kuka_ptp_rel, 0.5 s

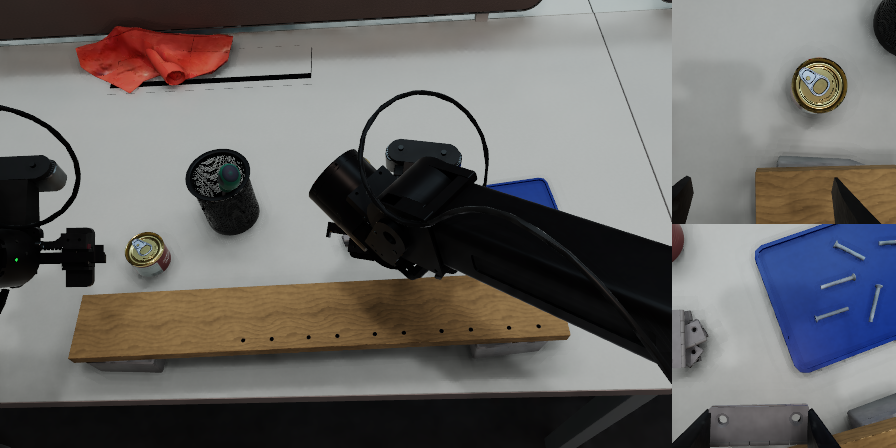R joints 46 109 87 -51 27 54, 340 -48 99, 49 -11 -86, -19 -98 2, 46. L joints 14 65 56 -48 6 10, 292 352 143, 48 0 -88, 1 -100 1, 66. Camera -3 -10 691, 53 7 -85, 3 -100 -7

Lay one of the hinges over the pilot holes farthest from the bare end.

R: PTP_REL {A1 -1.40, A2 -14.59, A3 -16.70, A4 4.96, A5 -2.02, A6 -6.39}
R: GRIP(40.7)
L: GRIP(66.5)
